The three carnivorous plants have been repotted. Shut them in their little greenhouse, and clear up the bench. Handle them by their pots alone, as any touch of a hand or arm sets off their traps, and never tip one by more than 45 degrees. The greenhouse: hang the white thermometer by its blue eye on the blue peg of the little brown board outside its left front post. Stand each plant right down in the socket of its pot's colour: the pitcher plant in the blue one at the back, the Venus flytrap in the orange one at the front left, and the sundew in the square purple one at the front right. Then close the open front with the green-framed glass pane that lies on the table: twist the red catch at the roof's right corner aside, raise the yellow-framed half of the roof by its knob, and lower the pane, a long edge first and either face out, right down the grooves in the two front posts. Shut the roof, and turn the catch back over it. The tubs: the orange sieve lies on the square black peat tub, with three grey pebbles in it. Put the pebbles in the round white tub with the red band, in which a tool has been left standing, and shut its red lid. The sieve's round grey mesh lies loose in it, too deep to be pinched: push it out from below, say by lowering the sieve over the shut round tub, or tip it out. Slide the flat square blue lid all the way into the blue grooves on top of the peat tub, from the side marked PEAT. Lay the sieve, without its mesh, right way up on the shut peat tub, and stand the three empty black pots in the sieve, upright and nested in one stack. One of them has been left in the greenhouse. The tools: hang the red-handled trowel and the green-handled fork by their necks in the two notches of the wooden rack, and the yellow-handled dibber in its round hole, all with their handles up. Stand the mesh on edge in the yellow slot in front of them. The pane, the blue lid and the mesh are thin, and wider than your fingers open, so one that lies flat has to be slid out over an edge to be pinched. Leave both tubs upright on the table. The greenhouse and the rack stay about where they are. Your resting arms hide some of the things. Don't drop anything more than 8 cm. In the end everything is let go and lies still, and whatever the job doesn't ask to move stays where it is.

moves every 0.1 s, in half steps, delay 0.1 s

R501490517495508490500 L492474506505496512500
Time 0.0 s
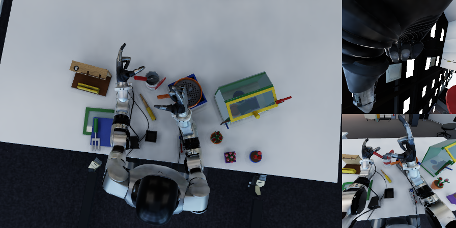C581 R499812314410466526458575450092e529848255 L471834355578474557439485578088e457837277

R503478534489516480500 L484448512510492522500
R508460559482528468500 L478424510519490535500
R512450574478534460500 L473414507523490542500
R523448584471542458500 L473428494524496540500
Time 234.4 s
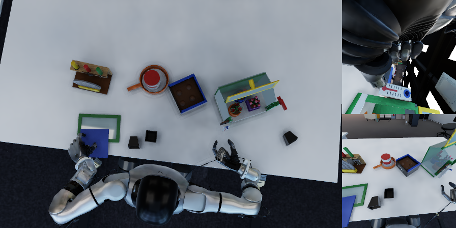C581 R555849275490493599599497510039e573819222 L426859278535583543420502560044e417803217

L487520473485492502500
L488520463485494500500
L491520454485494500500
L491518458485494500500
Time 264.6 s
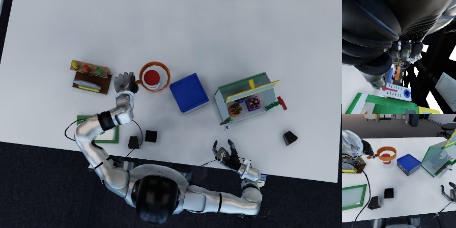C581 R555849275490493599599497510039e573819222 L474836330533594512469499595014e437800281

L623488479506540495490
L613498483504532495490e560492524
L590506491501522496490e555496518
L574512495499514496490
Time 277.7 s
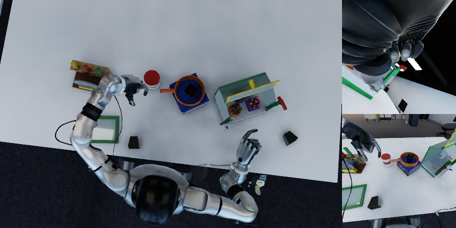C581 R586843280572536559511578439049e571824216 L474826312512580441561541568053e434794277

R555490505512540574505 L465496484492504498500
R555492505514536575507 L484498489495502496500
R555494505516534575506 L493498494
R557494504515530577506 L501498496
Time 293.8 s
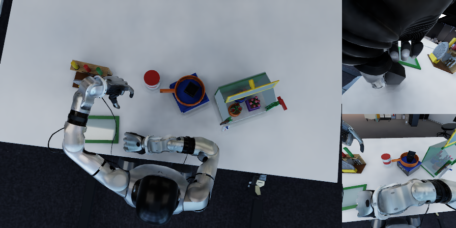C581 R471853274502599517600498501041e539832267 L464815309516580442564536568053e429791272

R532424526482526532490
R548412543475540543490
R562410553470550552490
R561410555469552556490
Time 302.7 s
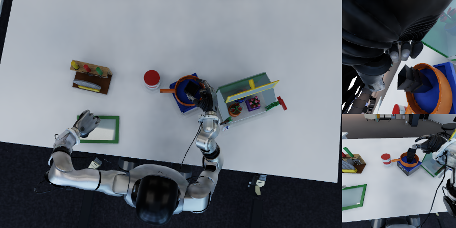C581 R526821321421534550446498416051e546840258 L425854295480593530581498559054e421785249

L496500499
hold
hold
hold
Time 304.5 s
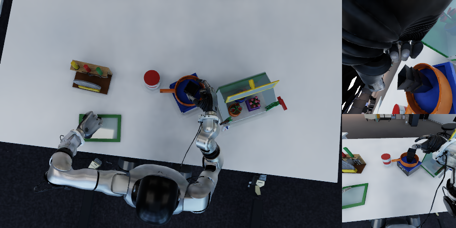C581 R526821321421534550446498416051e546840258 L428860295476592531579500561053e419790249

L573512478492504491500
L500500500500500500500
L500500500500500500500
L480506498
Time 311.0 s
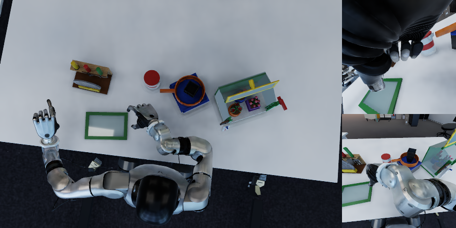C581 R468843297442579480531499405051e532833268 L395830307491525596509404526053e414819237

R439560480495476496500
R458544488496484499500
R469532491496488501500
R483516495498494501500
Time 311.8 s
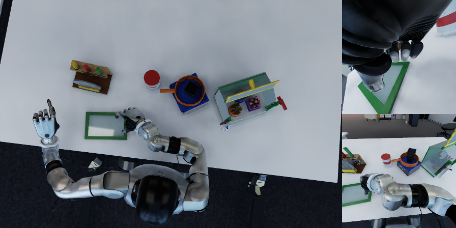C581 R458855294450581469545494411051e526835267 L395830307491525596509404526053e414819237

R494496498
R496496499
R498496501
hold
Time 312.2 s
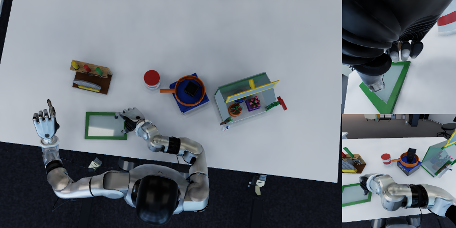C581 R457855293449580469545494411051e525836266 L395830307491525596509404526053e414819237

hold
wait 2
R500516500
R498534499
R502540501499500498500
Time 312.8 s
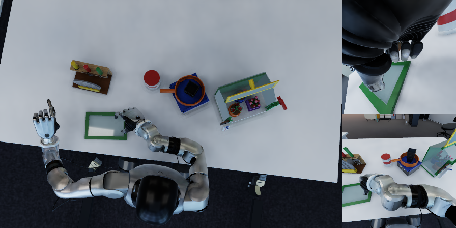C581 R457856293448579468544494411051e525836266 L395830307491525596509404526053e414819237

R504536499
R506526500499502496500
R511526499498502493500
R511526499494502492500
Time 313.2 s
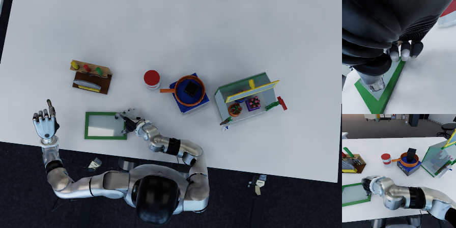C581 R457860294447579469544495411051e525838264 L395830307491525596509404526053e414819237

R511524497494502492500
R531524494494504492500
R549524489492504491500
R559522482492504491500
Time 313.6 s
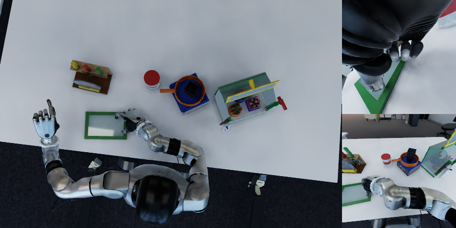C581 R458860293447579470545496411051e527839264 L395830307491525596509404526053e414819237

R563522483492504491500
R566522482492504491500
R570524483490504491500
R566522480490504491500
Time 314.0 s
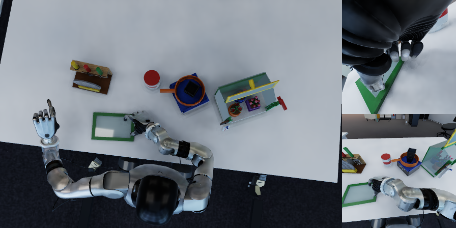C581 R467860291446579471544497410051e535840262 L395830307491525596509404526053e414819237

R566522480490504491500
R568524480490506491500
R566522480490504493500
R568522480490504491500
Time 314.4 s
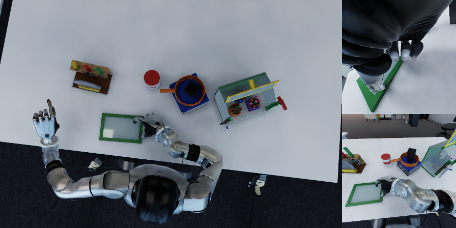C581 R476860289446579471543497410051e544841259 L395830307491525596509404526053e414819237

R567520478490504493500
R571522479488506492500
R569522478488504492500
R565520477490502493500
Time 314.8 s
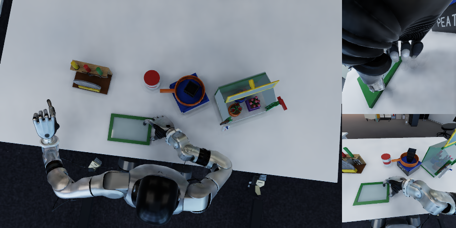C581 R486860287446580473542497409051e553840253 L395830307491525596509404526053e414819237

R565520477490504493500
R565522477488506492500
R565520477487504494500
R565520477487504494500
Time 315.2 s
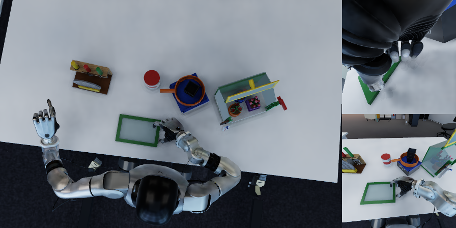C581 R495860285446580473542498409051e560837246 L395830307491525596509404526053e414819237

R566520475487504494500
R567520478488504492500e537462459
R565520477488504492500e535460460
R563518477487504494500
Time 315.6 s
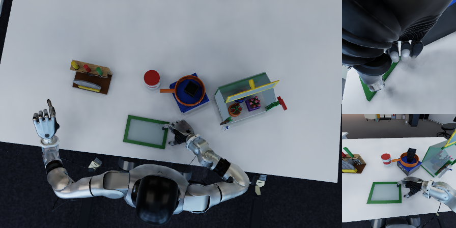C581 R505860282447580474541497409051e567832239 L395830307491525596509404526053e414819237

R563518477487504496500
R565518477488504497500
R567518478489506495500
R568518480490506493500
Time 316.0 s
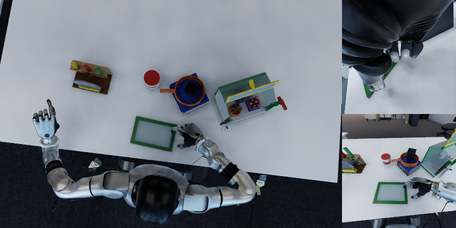C581 R513860279446580473542497409051e571826233 L395830307491525596509404526053e414819237

R568518480488506492500
R563518483488506492500
R553518484489506495500
R539518488489508495500
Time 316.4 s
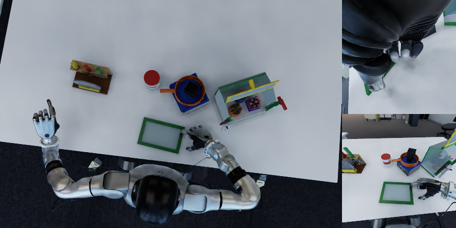C581 R521860277446580472542497409050e573821228 L395830307491525596509404526053e414819237

R529518492490508493500
R523518494490508493500
R521518494490508493500
R523518494490508493500
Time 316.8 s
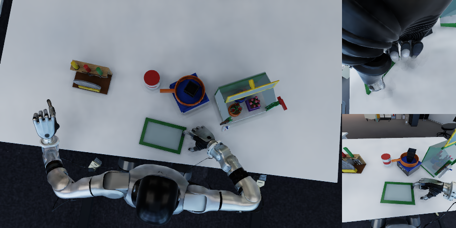C581 R523860277446579472542497409050e573820227 L395830307491525596509404526053e414819237

R521518494490506493500
R521518494490506493500
R521518494490506493500
R511504497493506496500
R500488500496504499500
R500476500497502495500
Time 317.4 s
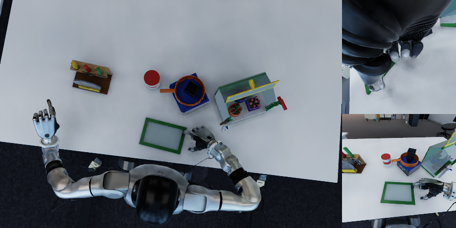C581 R523860277446580472542496409050e573819227 L395830307491525596509404526053e414819237

R500466500500500494500
R493472508514494481500
R487486515524488467500
R478496525535484450500
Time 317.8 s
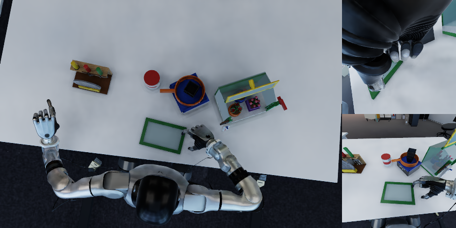C581 R522855278453584475544497410050e573818229 L395830307491525596509404526053e414819237

R473500530541484439500
R466498532537490444500
R465498534531498451500
R448496535515510469500
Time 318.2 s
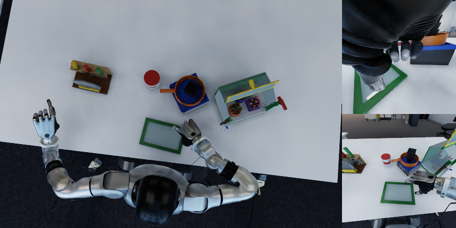C581 R514854283483598493554503416050e570823240 L395830307491525596509404526053e414819237

R434494539504520485500
R437500532485532510500
R446506528472540525500
R460510517469538537500
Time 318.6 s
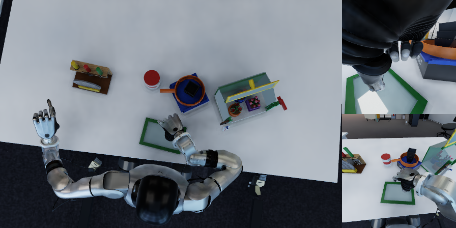C581 R500852289485599494548502412050e558831255 L395830307491525596509404526053e414819237

R465510513471534542500
R477512506474526538500
R480508505480518534500
R487506502489512524500
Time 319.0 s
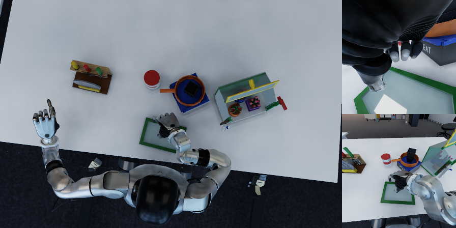C581 R493854290460590483531496405050e550839256 L395830307491525596509404526053e414819237

R492504500493508517500
R496502499495504509500
hold
hold
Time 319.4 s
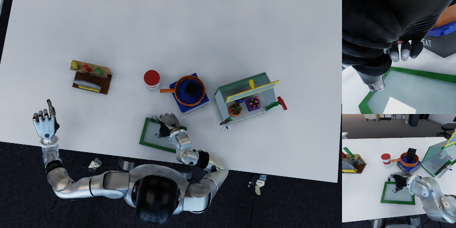C581 R492854290450585481527495404050e549843253 L395830307491525596509404526053e414819237

hold
R501504498
hold
hold
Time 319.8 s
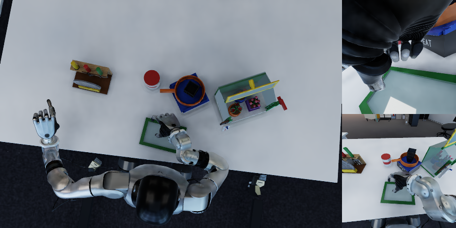C581 R491854290450585481527494404050e549843253 L395830307491525596509404526053e414819237

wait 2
R500518500
R500536500
R501540498499498498500
R501532496497498497500
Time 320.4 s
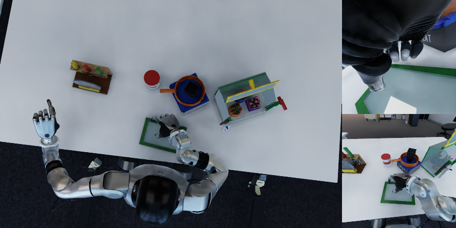C581 R491858290450584480527493404050e549844251 L395830307491525596509404526053e414819237

R504526495
R504526493493500496500
R507524492491500495500
R507522492491502495500
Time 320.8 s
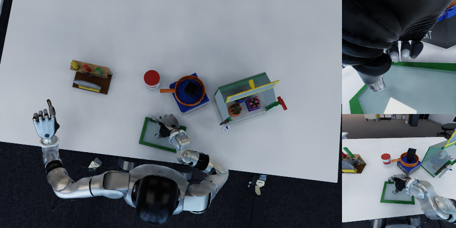C581 R491860290450585482528496404050e549845249 L395830307491525596509404526053e414819237

R525522484489500495500
R547522476489500495500
R563522470487502494500
R565522469485502494500
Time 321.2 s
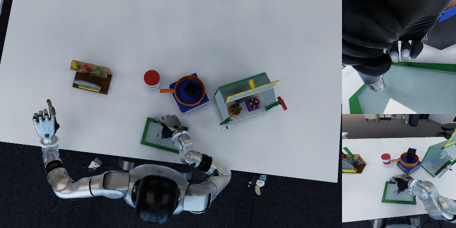C581 R495860289450585483529498404050e553844247 L395830307491525596509404526053e414819237

R562520466487500494500
R564520467487500494500
R561520463487500496500
R562520466485500496500
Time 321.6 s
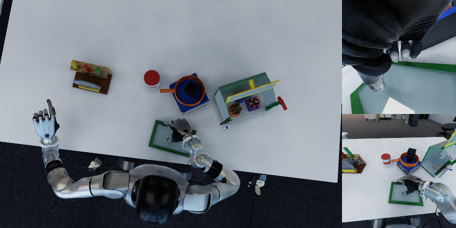C581 R504860286451585483530498405050e560842239 L395830307491525596509404526053e414819237

R562518466485500496500
R562518466487500496500
R564518467487500494500
R564518467487500494500
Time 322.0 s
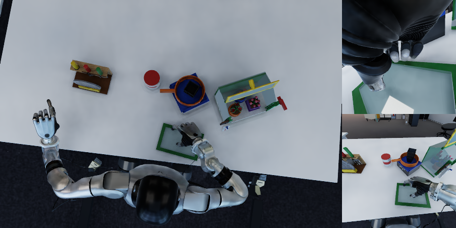C581 R513860281451585482532498405050e566836230 L395830307491525596509404526053e414819237

R565518469487502494500
R567518470487502496500
R567518470487502494500
R567518470487502494500
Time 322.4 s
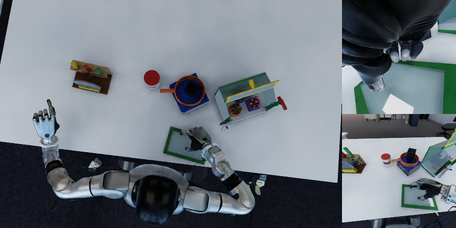C581 R521860277451585480534497406050e570829222 L395830307491525596509404526053e414819237

R567516471489502495500
R569516472489502495500
R569514472490502493500
R569514472490502493500
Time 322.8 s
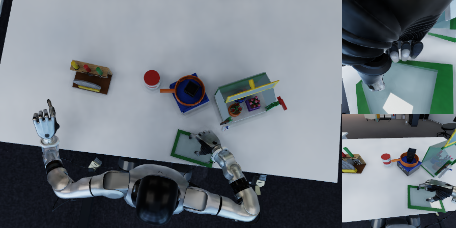C581 R530860273451585479536497407050e572820218 L395830307491525596509404526053e414819237

R570514473490502493500
R571514471490502493500
R571514471490502493500
R571514471490502493500
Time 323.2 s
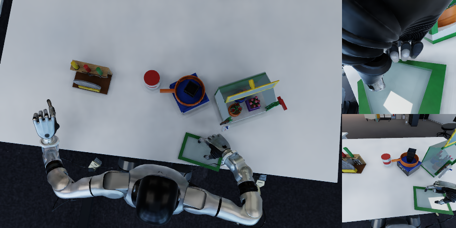C581 R539860269451584478537497407050e572814216 L395830307491525596509404526053e414819237

R571516471490502493500
R572516469490502491500
R572516467490502491500
R575516465488500490500
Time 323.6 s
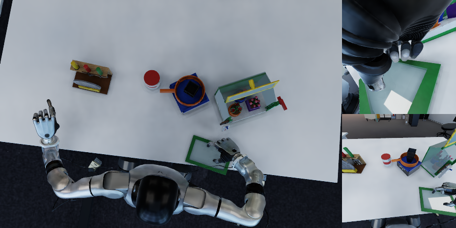C581 R548860265451584477538497408050e572812215 L395830307491525596509404526053e414819237

R575518464488500490500
R573518463488502492500
R572516461488502492500
R572516461486502492500
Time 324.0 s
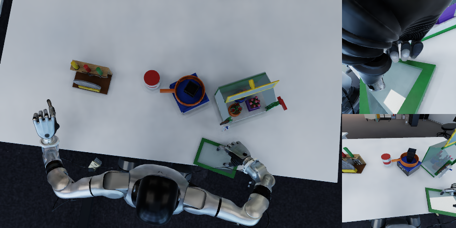C581 R558860262451584476540498408050e572814216 L395830307491525596509404526053e414819237

R563516462486504492500
R554516464485504494500
R538516469485504494500
R526516476485506494500
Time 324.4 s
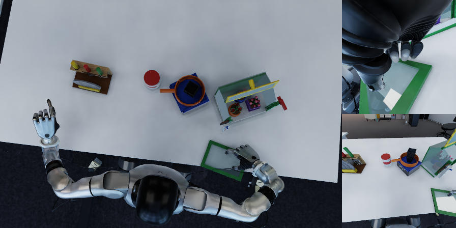C581 R566860259452585476542498409050e573818218 L395830307491525596509404526053e414819237

R516516480485506494500
R513514483485506494500
R515514486487504494500
R515514486487504494500
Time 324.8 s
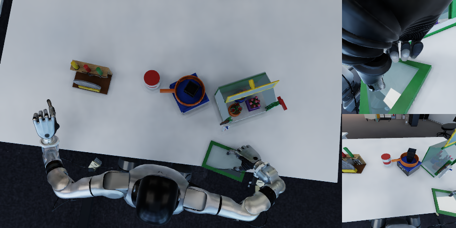C581 R567860259452585476541497409050e573818219 L395830307491525596509404526053e414819237

R516516482487504494500
R514516481485506494500
R514516481485506494500
R513514483486504492500
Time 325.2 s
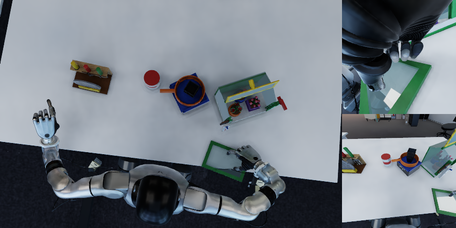C581 R567860259452584476541498409050e573819219 L395830307491525596509404526053e414819237

R515512486488504492500
R515514486488504492500
R513516483487504494500
R514516481485504494500
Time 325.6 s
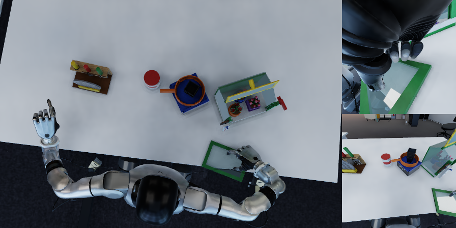C581 R567860258452584476541497409050e573818219 L395830307491525596509404526053e414819237

R507500492491504495500
R500486500497504497500
R499474502
R503464503502504499500
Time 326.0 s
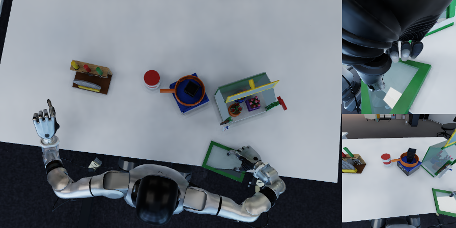C581 R567860258453584474540494409050e573816218 L395830307491525596509404526053e414819237

R504468507516510501500
R505478510526516503500
R509482513539526503500
R511476520548534506500
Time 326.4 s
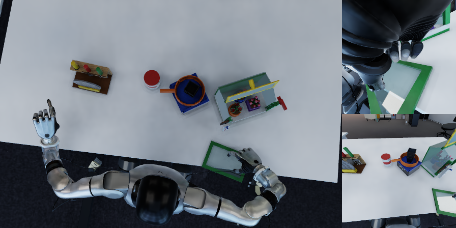C581 R566857257450585483534501406050e572813214 L395830307491525596509404526053e414819237

R512470524551548511500
R513458535554560516500
R514460529532570518500
R517462528516574523500
